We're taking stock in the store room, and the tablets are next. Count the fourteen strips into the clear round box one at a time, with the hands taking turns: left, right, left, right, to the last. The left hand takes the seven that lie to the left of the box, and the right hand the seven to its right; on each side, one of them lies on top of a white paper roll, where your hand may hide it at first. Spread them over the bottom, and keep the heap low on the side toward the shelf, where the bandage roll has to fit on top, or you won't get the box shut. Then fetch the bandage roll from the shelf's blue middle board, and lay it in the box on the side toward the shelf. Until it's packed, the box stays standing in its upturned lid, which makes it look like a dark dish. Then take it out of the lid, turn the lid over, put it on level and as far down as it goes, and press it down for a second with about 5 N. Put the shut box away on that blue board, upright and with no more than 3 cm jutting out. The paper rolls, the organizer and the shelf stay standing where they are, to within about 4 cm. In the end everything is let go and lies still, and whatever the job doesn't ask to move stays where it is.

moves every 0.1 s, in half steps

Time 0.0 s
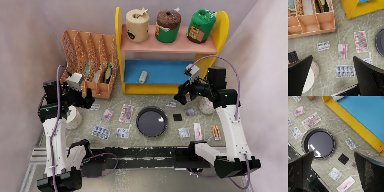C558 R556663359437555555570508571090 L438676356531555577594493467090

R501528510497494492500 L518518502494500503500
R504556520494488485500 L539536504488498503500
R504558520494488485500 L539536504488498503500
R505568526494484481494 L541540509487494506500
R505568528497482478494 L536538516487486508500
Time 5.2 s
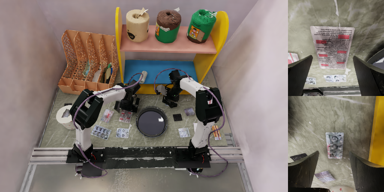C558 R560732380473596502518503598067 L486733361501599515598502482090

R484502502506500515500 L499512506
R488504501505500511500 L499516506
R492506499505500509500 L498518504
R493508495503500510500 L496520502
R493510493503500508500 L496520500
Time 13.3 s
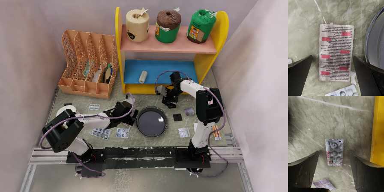C558 R558734380466594505518501598067 L488733356528573562590501457090

R500500504 L516492512507500493500
R500500504 L517492512507500493500
L515494510507500495500
L511494509506500495500
L507494507
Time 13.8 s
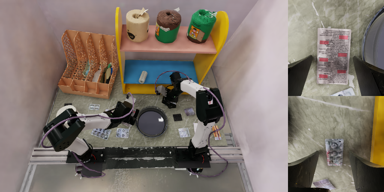C558 R558734380466594505518501598067 L490733357530570564590500457090

L502496504
hold
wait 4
L496504496493500507500
L495508494487502512500
L495510493481502512500
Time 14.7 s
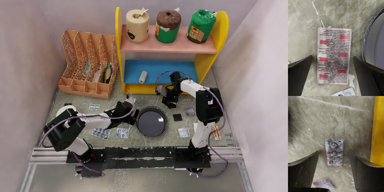C558 R558734380466594505518501598067 L489733357529572563590501457090

L499506494479502512500
L499508492483502510500
L499510490485502506500
L497508490488502503494
L497508492490504503494
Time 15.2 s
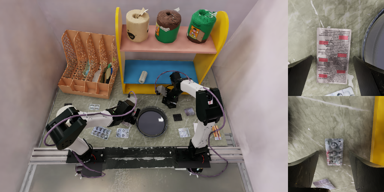C558 R558735380466594505518501598067 L490733357527575560590502457087

L497506492490504503477
L495506493491504505481
L495506494493502505481
L494506497494502505491
L494506497494502505492
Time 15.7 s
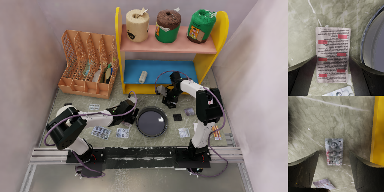C558 R558735380466594505518501598067 L490733357528576559590500457069

L494506497494502505492
L496474496496502504490
L498444496496504504490
L503400494498510502490
L514360496504518498490
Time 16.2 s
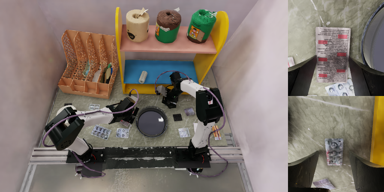C558 R558735380466594505518501598067 L489728355525581554589503455069

L522330499507522493490
L522328497507526493490
L527350473504528498490
L535370452500532500490
L549414432500530500490
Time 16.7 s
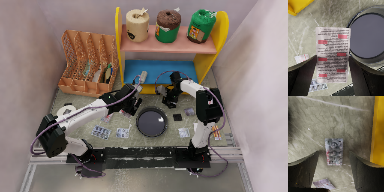C558 R558735380466594505518501598067 L495700355534579552582502443069

L563446420500532498490
L569474418502528496490
L562486441501532494490
L560488465505538489490
L559494485505544487490
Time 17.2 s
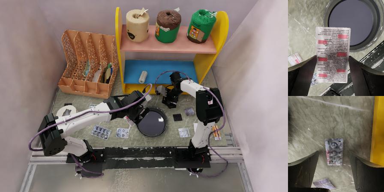C558 R558735380466594505518501598067 L503699343540582542570502429069

L561496491507552487490
L564500495506558485490
L566502496506560483490
L566506498506562483490
L567508502506562483490
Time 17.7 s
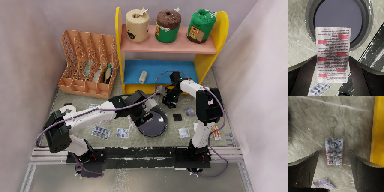C558 R558735380466594505518501598067 L510704340550583523543499410069

L569510502508562481490
L573508504508564481490
L575502507507560477490
L574496510509556477490
L568492510509548477490
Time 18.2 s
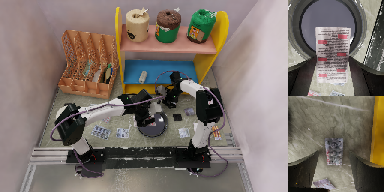C558 R558735380466594505518501598067 L516713340554584503512496401069

L555482508509536477490
L551480506507530477490
L545478509508524479490
L546480511508524479490
L545484509506522481490
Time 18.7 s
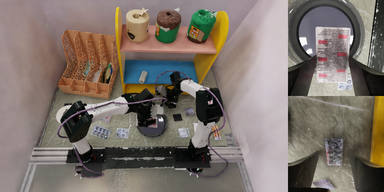C558 R558735380466594505518501598067 L520715340556583495498496400069

L545486509506522481490
L545484509506522481490
L539482508506518483490
L535476506506514483490
L531474505506510483490
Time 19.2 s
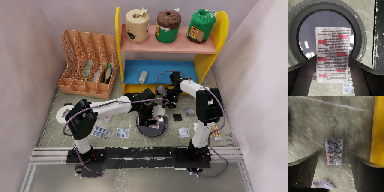C558 R558735380466594505518501598067 L522717341556582491490496401069

L529474503504506483490
L527474503504506483490
L527474503504504485490
L525476503504504485490
L521478504503504488490
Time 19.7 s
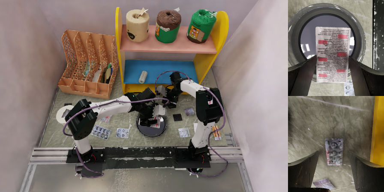C558 R558735380466594505518501598067 L524716341559580490488497401069

L514482502503502492490
L508486501
L502492502
L498494500
L498496500
L498496498
L498496498
L496496500
L496496500
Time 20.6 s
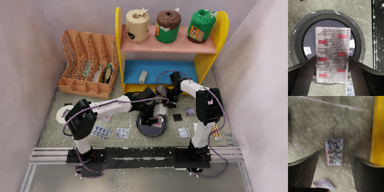C558 R558735380466594505518501598067 L526714341562578490487498401069

L496496500
hold
L496502500
L496504498
L496506498
L498534498
L500564500
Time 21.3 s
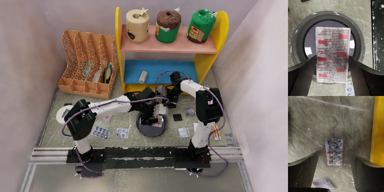C558 R558735380466594505518501598067 L526713341563577491487499401069

L500566500
L498590498
L502606502
L500598502
L498592500497500506490
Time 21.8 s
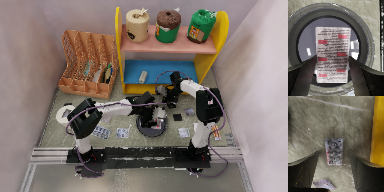C558 R558735380466594505518501598067 L526724341563577491487499401069

L500572500
R500500500502500500477 L500554502500500502516
R500500500500500500477 L496552498496498504516
R500500498500500500465 L491546495497498506514
R502500496498500500481 L489542493495498507500
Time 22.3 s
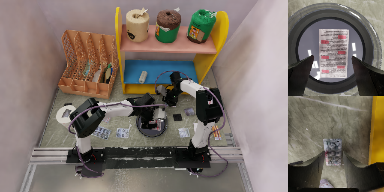C558 R558735381467594506518500598038 L528727342565576492487501401084

R499500494498500500487 L487516493495500509500
R499500494498500500492 L487488491495500509500
R499490494498500500492 L481458490496498515500
R501480494498500500492 L479428490498496518500
R501474494 L477416493500496520500
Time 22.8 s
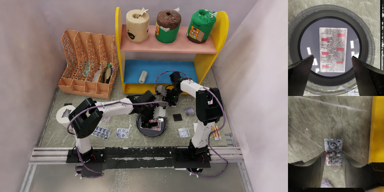C558 R558735381467594506518500598035 L527722342562578491487499401084

R497458494 L447436480501496526500
R493442491 L419468465498494534500
R489430491 L400496457496494539500
R481418494506498503490 L392510456498494538500
R475408495511498505490 L388522456498496536500
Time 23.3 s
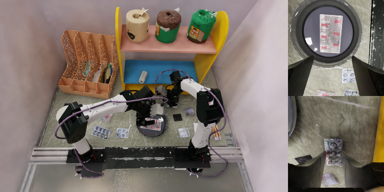C558 R558730377468595501517505598035 L517708339553584496491501400084

R475410493511500505490 L386532455498496536500
R474412487508502503490 L388544456498496538500
R474414483506502503490 L389552462499496540500
R474418483506502503490 L393558464499496542500
R473420479506502503490 L398570467499496542500
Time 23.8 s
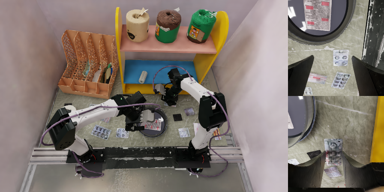C558 R554721374467594501515504599035 L501711333541591497494500400084

R471422477506502503490 L404578469501498540500
R471426475508502503490 L410580470500498538500
R466438470508502503490 L416586471500498534500
R464450464508502503490 L427586476501498530500
R464460464508502503490 L439580481503498526500
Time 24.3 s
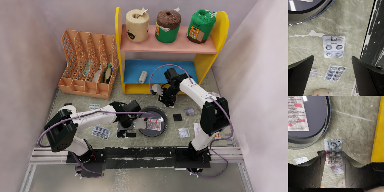C558 R548713368467594502513502599035 L485725328522598496496497400084

R465476458504504502490 L459564491504498518500
R469488457 L477548497503500512500
R472492463504506502490 L488542499503500510500
R477488476506506503490 L487538495501500510500
R478486486511506505490 L483538492499500512500
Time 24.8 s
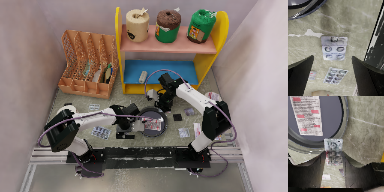C558 R543714359468595499512505599035 L484729328521598500496500400084

R479484494511506505490 L479538488497500512500
R481486494511504505490 L479538488496500515500
R481484494511504505490 L479538488496500515500
R481486494511504505490 L479536488496500515500
R481484494511504505490 L479536488496500515500
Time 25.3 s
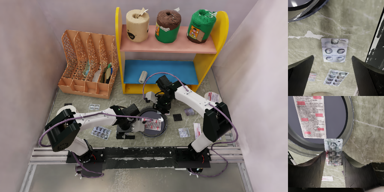C558 R541715356469595500513504599035 L484730328521598500496501400084

R481484496509504507490 L476536487496500515500
R486482500509504507490 L474536487496500515500
R490482503509504507490 L474534485496500515500
R491480505509502507490 L474532487496500515500
R491480505509502507490 L476530487496500515500
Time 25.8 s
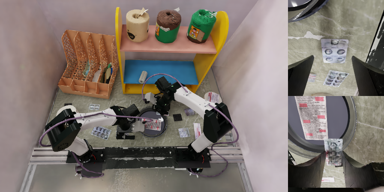C558 R540716355469595500513504599035 L484731328521598500496501400084

R491480505509502505490 L476530487496500515500
R491480505509502505490 L478526486495500513500
R493482505509502505490 L485516492497498508500
R494488505506502503490 L494506497
R498494504
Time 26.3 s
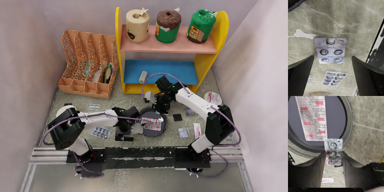C558 R539713356466594504514500599035 L481735327515599498496499400084

hold
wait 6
L500492500
L502484500
L502476500
L502468500
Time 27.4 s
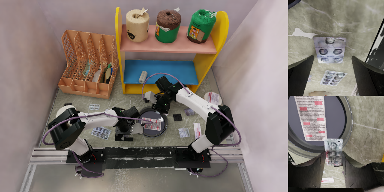C558 R539713356466594505514500599035 L481735326514599498497498400084

L517468506
L529468511
L534470512504502496500
L523486509
L513498505
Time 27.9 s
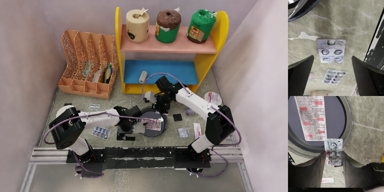C558 R539713356466594505514500599035 L483732327515599498496499400084

L507504505
L507504507
L509506507
L507510507
L505510506
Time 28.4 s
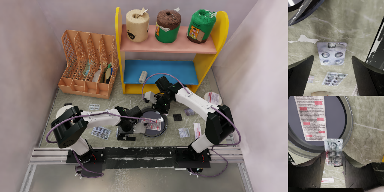C558 R539713356467594505514500599035 L484734327515599498496498400084

L502506504
hold
L502498504
L502498504
L502498504
L502498504
hold
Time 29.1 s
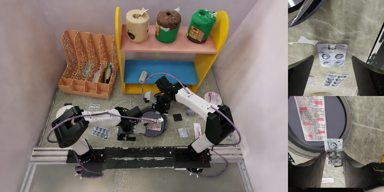C558 R539713356467594505514500599035 L484735327515599498496499400084

hold
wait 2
R470502499
R439506499
R436504501
R439522513502504504490
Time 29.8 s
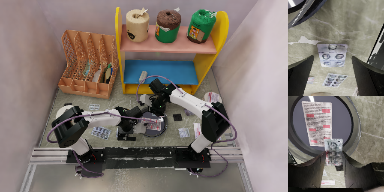C558 R532716353469595500510503599035 L484735327515599498496499400084

R452540522507508507490
R467536524507508507490
R478556519507508505490
R487566512504506504490
R491564511504506504490 L500498500500500500481
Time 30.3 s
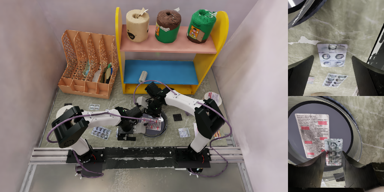C558 R529726354468595501512503599035 L484735327515599498496499400081

R491554511504504504490 L500498500500500500481
R488528516507504505516 L500500500500500500467
R488510516509504505516 L500500500500500500481
R489500513507504505514 L500500500500500500487
R495498509504504504500 L500498500500500500492
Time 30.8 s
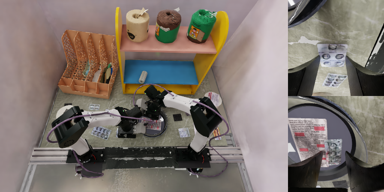C558 R528731355467594502512502599050 L484735327515599498496499400055

R499470506 L500490500500500498492
R499440506 L500480500500500500492
R499436506 L500480500
R504412514504514504500 L504468502
R516398514504522504500 L509458505502498496490
